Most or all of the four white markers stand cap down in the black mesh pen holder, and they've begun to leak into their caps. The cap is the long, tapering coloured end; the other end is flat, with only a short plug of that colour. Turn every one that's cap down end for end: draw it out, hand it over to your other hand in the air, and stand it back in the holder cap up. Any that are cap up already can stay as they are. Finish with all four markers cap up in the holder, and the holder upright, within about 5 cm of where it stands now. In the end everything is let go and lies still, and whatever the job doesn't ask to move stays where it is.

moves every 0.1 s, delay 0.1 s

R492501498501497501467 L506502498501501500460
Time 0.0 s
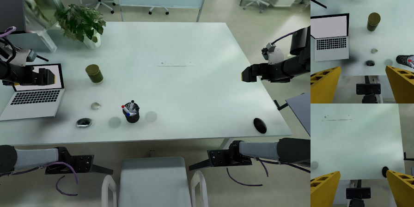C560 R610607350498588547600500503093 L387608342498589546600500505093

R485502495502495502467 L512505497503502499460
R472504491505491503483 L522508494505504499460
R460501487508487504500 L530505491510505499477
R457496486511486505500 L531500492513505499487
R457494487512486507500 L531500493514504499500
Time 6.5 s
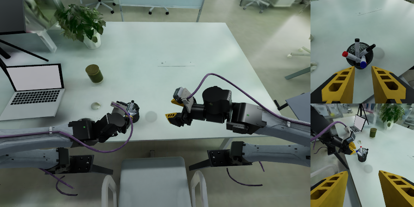C560 R517618318419547536540500592061 L469651326533560573592498460031

L501503501497501498500
L500503501497501499500
L501505502
L502506503
L504509506
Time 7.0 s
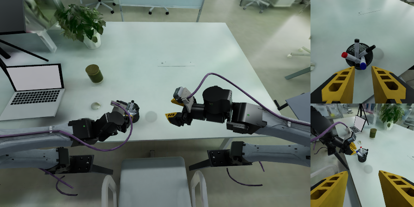C560 R517617318419546536540500592061 L469651327534561572592495460031

L505512508
L505511508
L504508506
L504503503
L503501501
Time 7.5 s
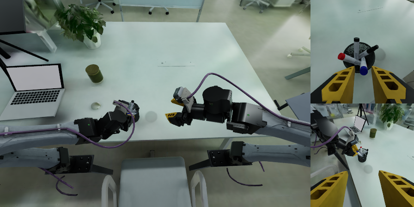C560 R517617318419546536540500592061 L470655329534562571592495461031

L501501501
L500502500
L500503500
L500502500
L500502500500500501475
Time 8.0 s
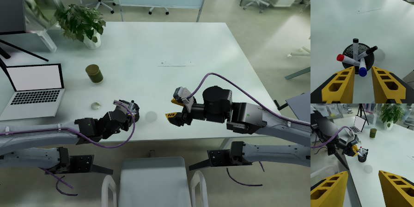C560 R517617318419546536540500592061 L471655329534562571592495460031

L500500500500500500475
L500500500500500500489
L500500500500500500492
L500496501500499500492
L501492501500499499492
R500500500500499501500 L501486501498499500490
L500481501496499500490
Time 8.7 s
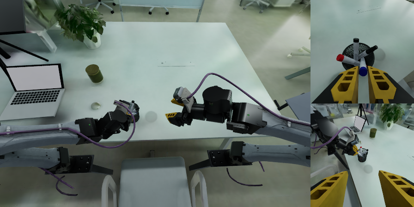C560 R517617318419547536540500592061 L471655329534562571591496460015

R499498501499498504500 L500475500490499504490
R498497502499498506500 L499472499486499507490
R496495502499497509500 L496463493487499505490
R496494504498497511500 L491463487488499504490
R497496504498497511500 L486470483490499504490
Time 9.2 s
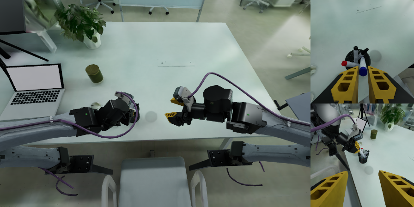C560 R516616319417543534539502592061 L473644330532570564591496460015

R497495503498496512500 L482465481494498503490
R496493502498495513500 L481456481497498502490
R496492502498496513500 L483455482500498501490
R496490502497495515500 L487453480500501497490
R495489502497494516500 L487456478499503494490
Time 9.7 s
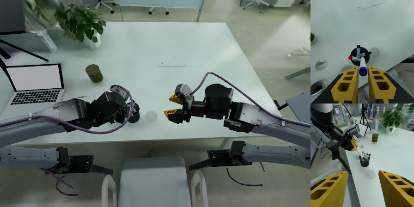C560 R514615320412535531535508593061 L469632326530574561591496459015

R495489503497494517500 L487460486500504488490
R494488502497494518500 L491462492502507482490
R494489502497493518500 L496466495503509477490
R494490503497493518500 L499472499504511476490
R495490503497493517500 L505473498504513474490
